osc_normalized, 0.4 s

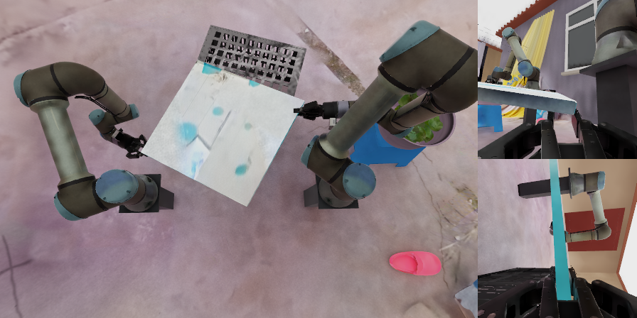R 353 -269 398, 6 98 -19, 8 18 98, 21. L 218 441 266, -47 -83 30, -86 51 4, 29. Camera -140 -5 1465, 25 0 -97, -2 -100 0

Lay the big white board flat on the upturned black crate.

[0.140, -0.043, 0.035, 0.008, 0.029, 0.018, 1.00, 0.083, -0.064, 0.038, -0.089, -0.059, 0.042, 0.34]
